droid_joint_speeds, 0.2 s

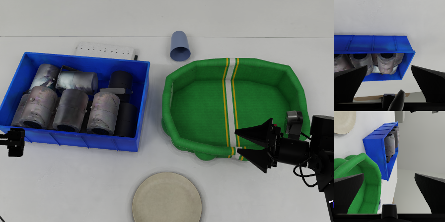R joints -8 68 59 -43 -70 41, 265 -170 203, 31 92 -25, 9 23 97, 88. L joints 25 76 93 -80 8 24, 262 390 222, 49 5 -87, 3 100 7, 87. Camera -33 -5 862, 50 1 -86, 1 -100 -1

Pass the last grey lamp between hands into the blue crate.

[0.00, 0.00, 0.00, 0.00, 0.00, 0.00, 0.00, 0.07, -0.06, 0.03, -0.09, 0.04, 0.05, 0.00]
